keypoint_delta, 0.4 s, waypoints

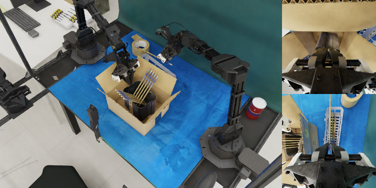R 120 898 919, -37 92 17, 67 13 73, 4. L -57 931 793, 21 94 -25, 65 5 75, 0. Camera 1074, 0 79 61, 100 0 0

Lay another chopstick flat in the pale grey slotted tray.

R494580500522509486515508480 L501504500496502504496502504
